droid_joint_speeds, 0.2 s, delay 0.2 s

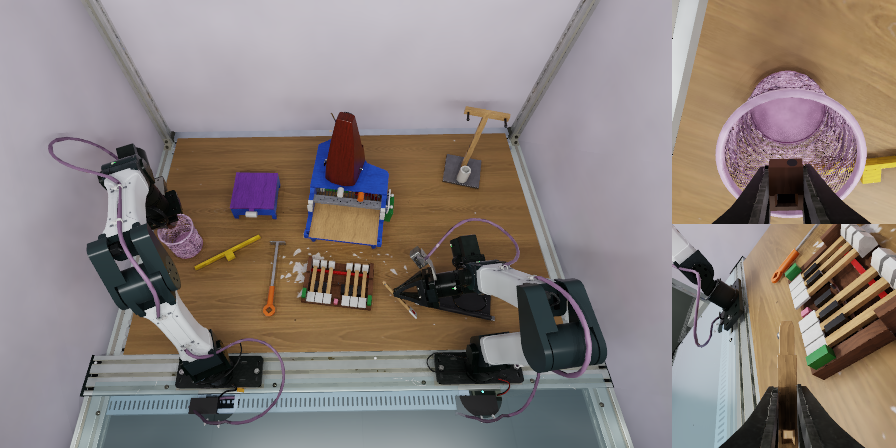R joints 7 79 23 -21 -72 -29, 164 -125 90, -4 95 -31, 67 -20 -71, 9. L joints 23 107 91 -68 0 0, 344 451 126, 10 5 -99, 39 -92 -1, 16. Camera -146 26 968, 50 0 -87, -1 -100 -1

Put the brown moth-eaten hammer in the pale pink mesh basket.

[0.00, 0.00, 0.00, 0.00, 0.00, 0.00, 1.00, 0.00, 0.03, -0.05, 0.07, 0.01, -0.02, 1.00]
